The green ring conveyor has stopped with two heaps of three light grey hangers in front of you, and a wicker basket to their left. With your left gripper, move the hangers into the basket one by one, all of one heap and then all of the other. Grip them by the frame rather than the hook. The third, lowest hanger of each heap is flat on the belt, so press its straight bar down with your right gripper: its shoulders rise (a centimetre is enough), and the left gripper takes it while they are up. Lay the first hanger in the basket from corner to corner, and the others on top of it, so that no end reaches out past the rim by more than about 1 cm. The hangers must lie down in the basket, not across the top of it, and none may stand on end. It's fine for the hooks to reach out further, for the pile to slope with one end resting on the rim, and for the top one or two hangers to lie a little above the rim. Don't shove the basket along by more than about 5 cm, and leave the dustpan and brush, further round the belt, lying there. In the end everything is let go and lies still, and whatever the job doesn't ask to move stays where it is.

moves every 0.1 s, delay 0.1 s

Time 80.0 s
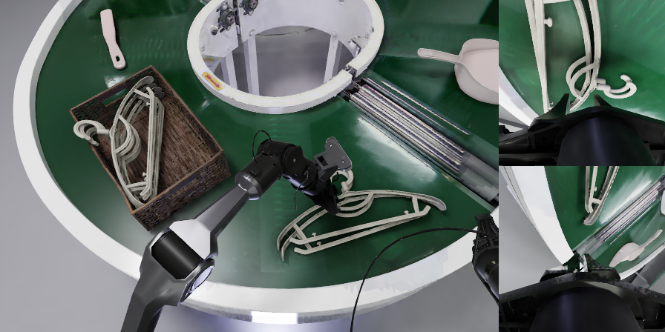C561 R594675300520576562472443578005 L531696334557582508464516592028

L530498476496509491500
L525497480496507492500
L521496482496505493500
L518496484496504493500
L517495485497503493500
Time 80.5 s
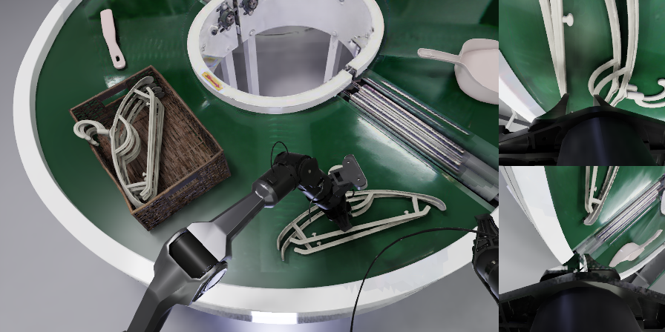C561 R594675300520576562472443578005 L539703327560580499475520595028

L516493486497503493500
L514493486496502494500
L513494485495502494500
L513494485495502494500
L513494485496502494500
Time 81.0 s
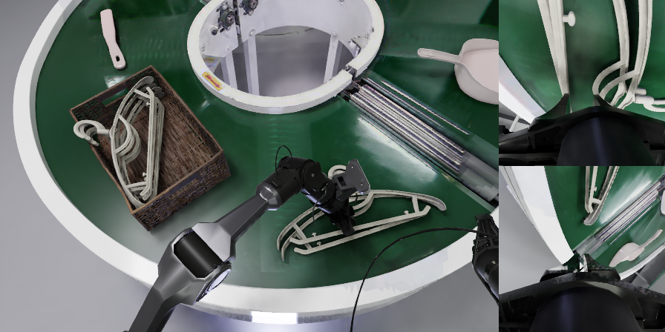C561 R594675300520576562472443578005 L541706326561579497478521595028

L511492486496502495500
L510490487496501495500
L509488488496500495500
L509486489496500495500
L508486489496500495500
